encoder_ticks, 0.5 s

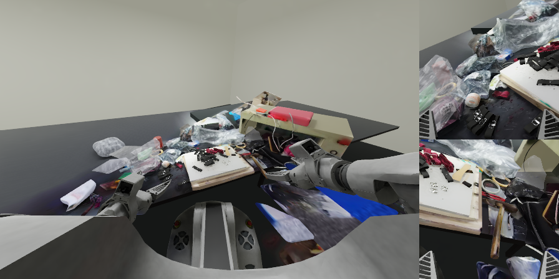R joints -138 -61 65 -166 113 -63 -55, 119 -272 222, 77 0 -64, 30 -88 35, 119. L joints 155 -16 -4 -167 27 19 -26, 107 257 179, 93 -1 -37, -13 -95 -30, 119. Base. Camera -241 24 573, 86 0 -51, 0 -100 0
478,1356,2786,156,3335,1327,1422,119,3806,1867,1998,153,2355,2263,1747,119,0,0,2048

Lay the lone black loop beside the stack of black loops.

478,1356,2786,156,3335,1327,1422,119,3806,1867,1998,153,2355,2263,1747,119,25,-2,2032
